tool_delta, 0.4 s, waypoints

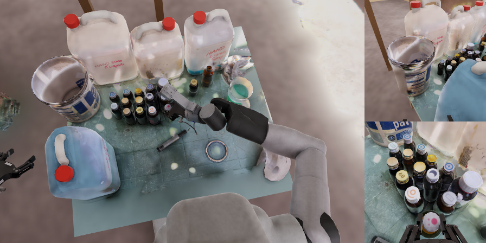R -56 944 375, -59 71 39, 55 0 84, 28. L -509 796 154, 26 57 78, 95 0 -32, 70. Camera 1087, 0 95 32, 100 0 0

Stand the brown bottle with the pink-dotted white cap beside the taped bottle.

R445622447484500516472
